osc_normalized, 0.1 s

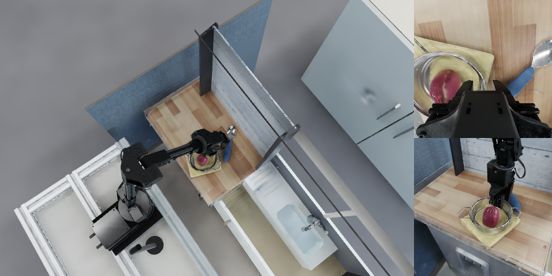R 308 -22 36, 1 -1 -100, 98 -21 1, 25. Camera 125 -196 1110, 17 21 -96, 77 -64 0

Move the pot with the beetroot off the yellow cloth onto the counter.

[0.000, -0.001, 0.005, 0.000, 0.000, 0.000, 1.00]
